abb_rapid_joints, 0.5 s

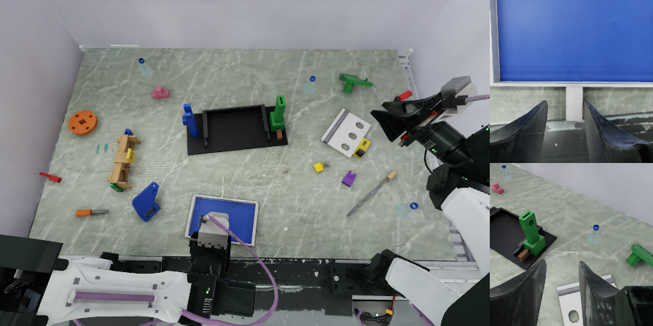R joints -24 70 30 38 -64 -1, 339 -295 233, 78 63 0, 63 -78 0, 33. L joints -97 91 42 -44 -44 -91, 67 77 28, 69 -4 -72, -10 -99 -4, 36. Camera 1 -1 720, 39 1 -92, 1 -100 0
T_ROB_R: MoveAbsJ [-24.1,69.9,30.4,37.7,-63.8,-1.4], vmax, fine, tool0;
T_ROB_R: g_MoveTo 32.6;
T_ROB_L: MoveAbsJ [-96.8,90.9,41.7,-43.9,-43.6,-90.7], vmax, fine, tool0;
T_ROB_L: g_MoveTo 36.5;

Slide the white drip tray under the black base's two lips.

T_ROB_R: g_MoveTo 33.5;
T_ROB_L: MoveAbsJ [-96.3,91.5,41.1,-40.3,-44.2,-89.6], vmax, fine, tool0;
T_ROB_L: g_MoveTo 36.0;
